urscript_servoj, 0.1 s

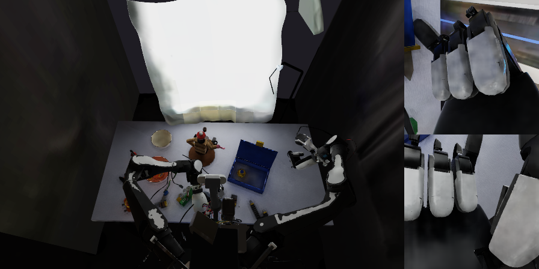R joints -46 -49 107 -115 81 -117, 459 -414 162, 83 3 -56, 52 -40 75, 46, tips 33 109 76, 35 38 82, 22 77 10, 38 76 -3, 52 74 -17. L joints 36 -89 72 128 -85 57, 184 -11 24, -1 -19 -98, -100 0 2, 16, tips 33 -89 72, 34 -46 74, 21 -71 12, 36 -70 -1, 51 -70 -13. Camera -127 9 1200, 53 3 -85, 4 -100 -2
servoj([-0.8081, -0.8514, 1.8660, -2.0033, 1.4089, -2.0375]) # right
rq_move(132) # right
set_thumb([0.033, 0.109, 0.076]) # right
set_index([0.035, 0.038, 0.082]) # right
set_middle([0.022, 0.077, 0.010]) # right
set_ring([0.038, 0.076, -0.003]) # right
set_little([0.052, 0.074, -0.017]) # right
servoj([0.6241, -1.5520, 1.2622, 2.2403, -1.4854, 1.0011]) # left
rq_move(211) # left
set_thumb([0.033, -0.089, 0.072]) # left
set_index([0.034, -0.046, 0.074]) # left
set_middle([0.021, -0.071, 0.012]) # left
set_ring([0.036, -0.070, -0.001]) # left
set_little([0.051, -0.070, -0.013]) # left

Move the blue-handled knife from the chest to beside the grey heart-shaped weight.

rq_move(141) # right
servoj([0.6419, -1.5750, 1.2942, 2.2431, -1.4905, 1.0195]) # left
rq_move(255) # left
